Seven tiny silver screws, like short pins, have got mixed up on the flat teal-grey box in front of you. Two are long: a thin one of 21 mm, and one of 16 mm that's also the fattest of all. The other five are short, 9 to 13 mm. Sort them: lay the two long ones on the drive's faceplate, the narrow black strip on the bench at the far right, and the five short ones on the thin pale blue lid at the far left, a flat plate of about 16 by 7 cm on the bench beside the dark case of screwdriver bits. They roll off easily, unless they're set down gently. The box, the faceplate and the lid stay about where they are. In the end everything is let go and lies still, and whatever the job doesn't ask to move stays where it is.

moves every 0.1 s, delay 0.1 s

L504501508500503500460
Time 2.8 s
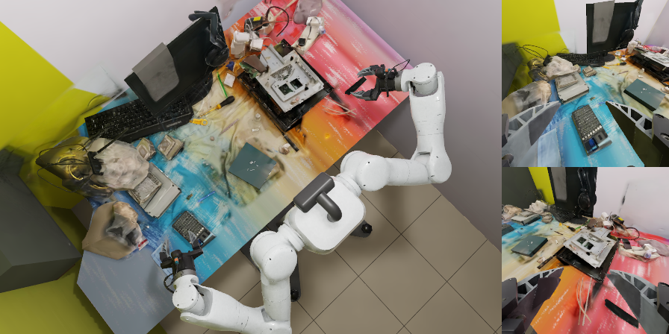C578 R601809402423560522530503595079e656788312 L431808251470558576594501535079e518802177

L507501515499506500460
L514502528497511499460
L521504537496514499477
L531509548493519499490
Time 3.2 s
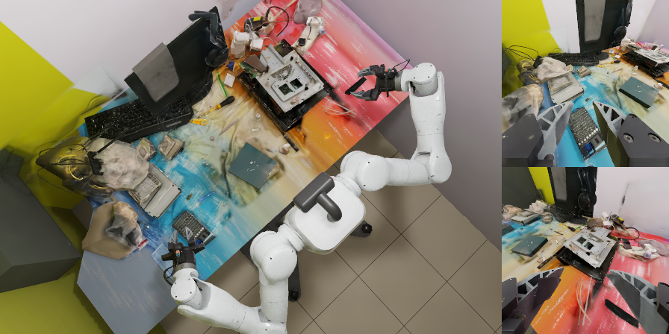C578 R601809402423560522530503595079e656788312 L435808259479560577597502525029e512800176

L537512556490523498500e451476495
L544517558486525499500e437468499
L547522555483526500500
L551524553482527502500
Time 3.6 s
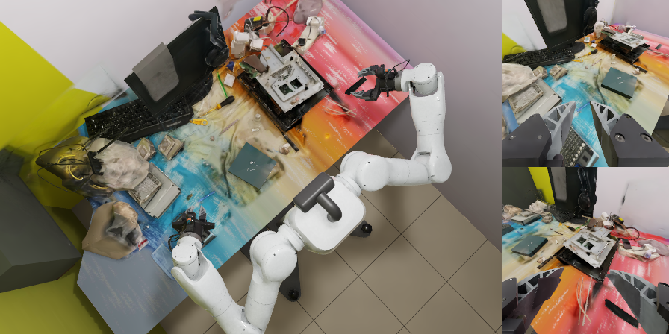C578 R601809402423560522530503595079e656788312 L450814281503572569600501494023e491789177

L550526551481526504500
L552530547480526507500
L549534542478526510500
L546539538477525513500e453391630
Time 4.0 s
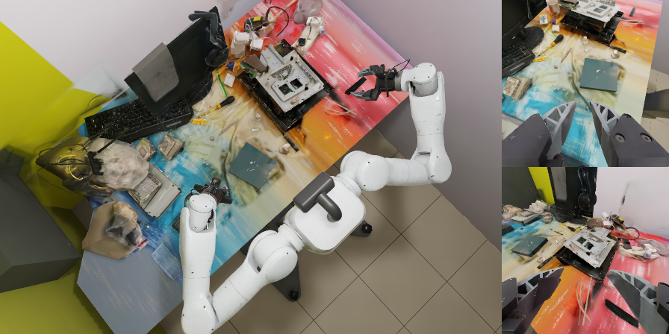C578 R601809402423560522530503595079e656788312 L470823302520587545591501459023e460762197

L549545541476527515500e476423654
L549544538480526514500e498458645
L543541532484523513500e517481625
L527532520488516511500
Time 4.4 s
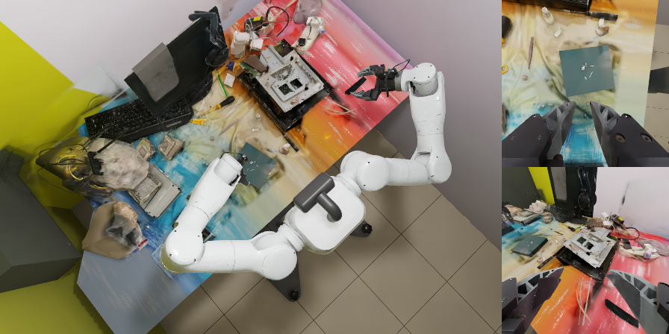C578 R601809402423560522530503595079e656788312 L487839317511599513572501431023e451734244

L515526514492511509500
L508519509495507506500
L504513505497504504500e521491528
L501506502e516488516
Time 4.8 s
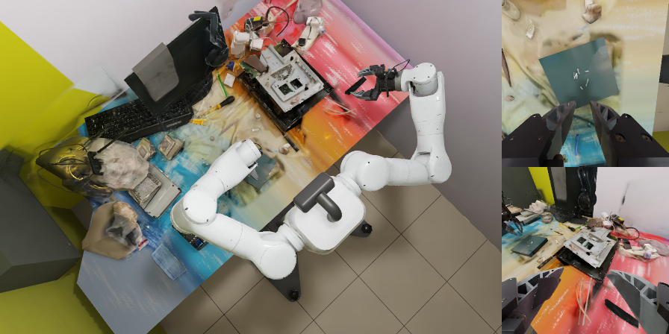C578 R601809402423560522530503595079e656788312 L493848322502600501561500421023e458734268

L496501501
L497500501
hold
hold
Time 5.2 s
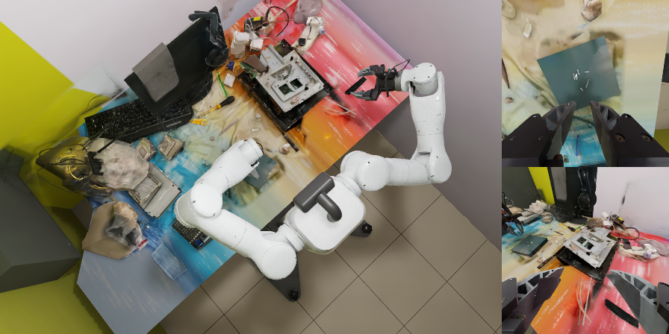C578 R601809402423560522530503595079e656788312 L493849322500600500561500420023e461731272

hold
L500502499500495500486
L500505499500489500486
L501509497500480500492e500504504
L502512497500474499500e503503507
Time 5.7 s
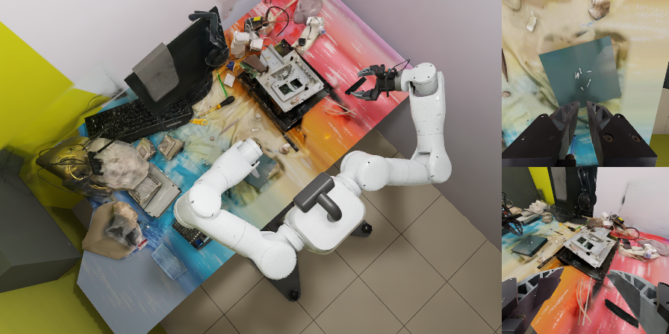C578 R601809402423560522530503595079e656788312 L493850322500600500570500429010e461733272

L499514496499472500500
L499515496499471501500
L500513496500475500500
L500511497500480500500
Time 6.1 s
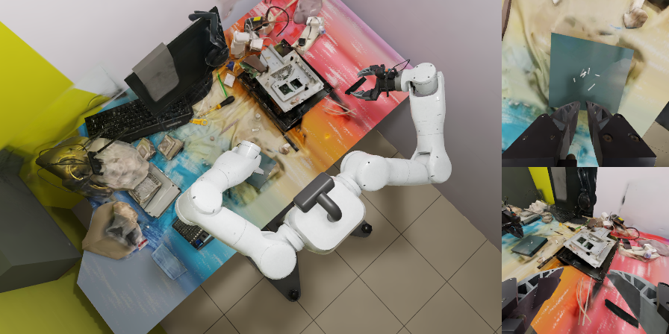C578 R601809402423560522530503595079e656788312 L493856321500600500593500464010e461735274

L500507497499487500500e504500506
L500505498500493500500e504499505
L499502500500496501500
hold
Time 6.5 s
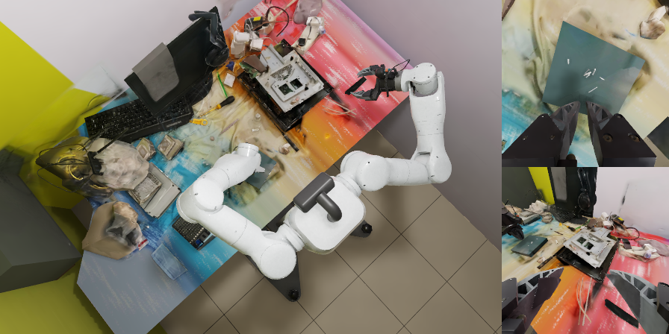C578 R601809402423560522530503595079e656788312 L493858320500600500598500481010e462735276

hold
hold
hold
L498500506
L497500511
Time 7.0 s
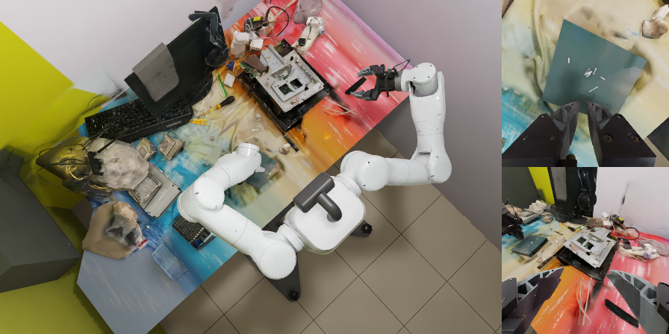C578 R601809402423560522530503595079e656788312 L493858320500600500598500481010e462735277

L495500521
L493500529
L493500529
L495501524
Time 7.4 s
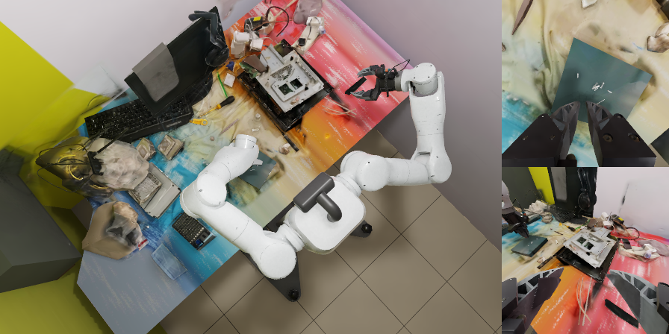C578 R601809402423560522530503595079e656788312 L490858329499600500598501481010e464737280

L497501515
L498501509e508497507
L500501504e507495505
L498500501
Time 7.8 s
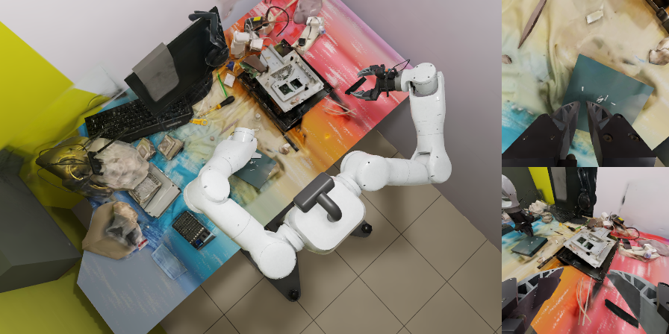C578 R601809402423560522530503595079e656788312 L489858335500600500598500481010e466738283

hold
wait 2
L501501501
L501502502
L501502503
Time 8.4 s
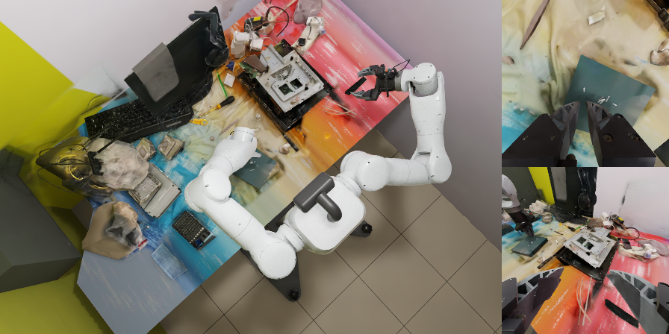C578 R601809402423560522530503595079e656788312 L489858335499600500598501481009e467738284

L502502502
L502502502e508496505
L501502502e509495506
L498502503
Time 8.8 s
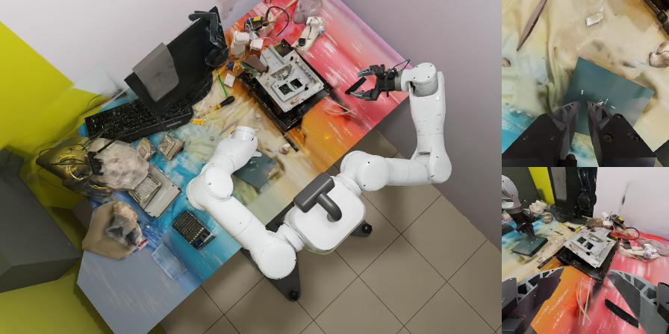C578 R601809402423560522530503595079e656788312 L490859336500600500598500481009e468738285

L499502503
L501502503
L501503502
L501503502
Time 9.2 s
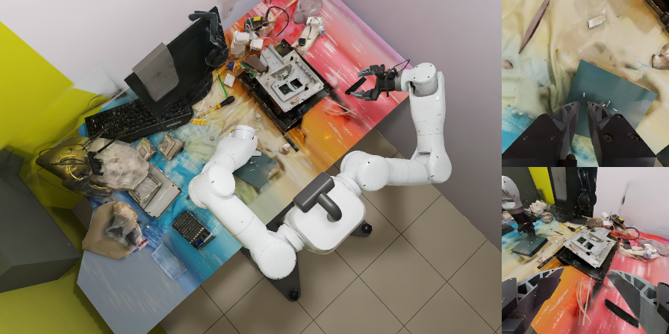C578 R601809402423560522530503595079e656788312 L489860337499600500598501481009e470737286

L501503502e507498505
L501503502e508497505
L499502502
L500502502
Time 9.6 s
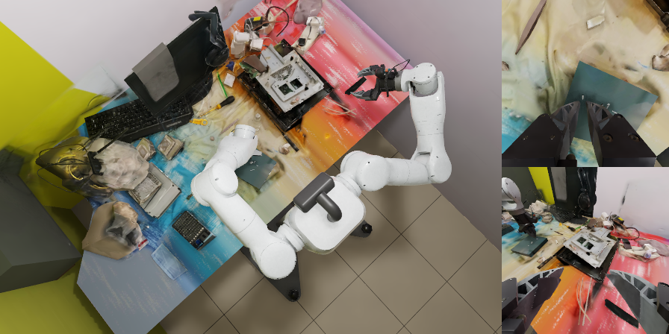C578 R601809402423560522530503595079e656788312 L490861338500600500598500481009e472737288

L501503502
L501503502
L501503501
L501504500
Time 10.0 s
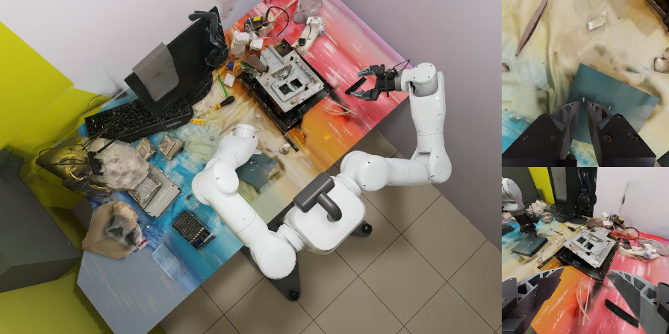C578 R601809402423560522530503595079e656788312 L490862339500600500598500481009e472738289

L500504500e506499504
L500504500e507498504
L499503501
L499503501
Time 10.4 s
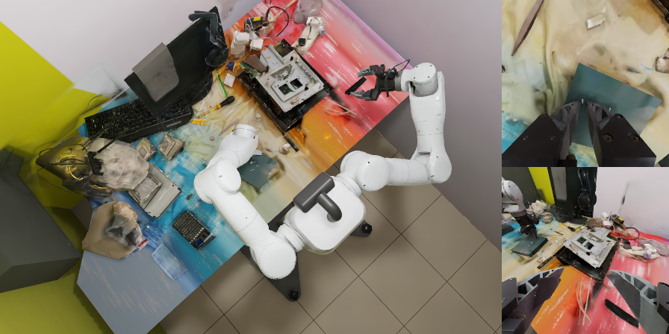C578 R601809402423560522530503595079e656788312 L490863339500600500598500481009e474738290

L500503500
L501503499
L501503500
L500504500
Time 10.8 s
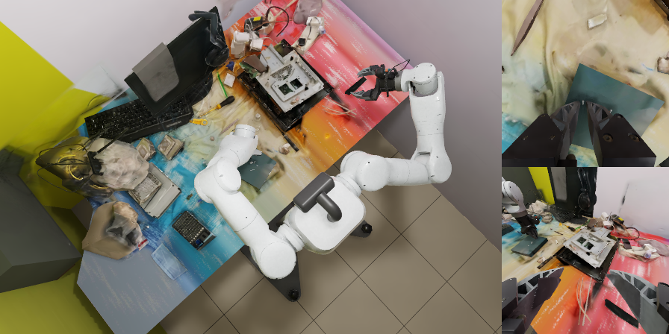C578 R601809402423560522530503595079e656788312 L490864339500600500598500481009e474738290

L499504500
L500503500
L500500500
hold
